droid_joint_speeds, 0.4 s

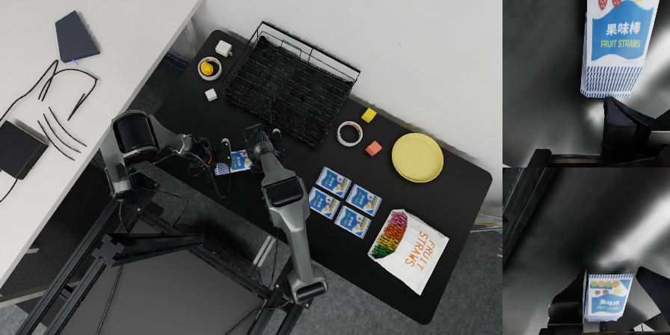R joints 48 137 -91 -1 51 100, 294 13 25, -1 -2 -100, -79 -62 2, 84. L joints -39 112 -32 -1 9 11, 191 139 18, 5 -6 -100, -79 -61 0, 0. Camera 54 -104 1081, 18 11 -98, 48 -88 0

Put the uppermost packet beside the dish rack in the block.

[0.00, 0.00, 0.00, 0.00, 0.00, 0.00, 0.34, -0.01, 0.00, 0.00, 0.00, 0.00, -0.01, 1.00]
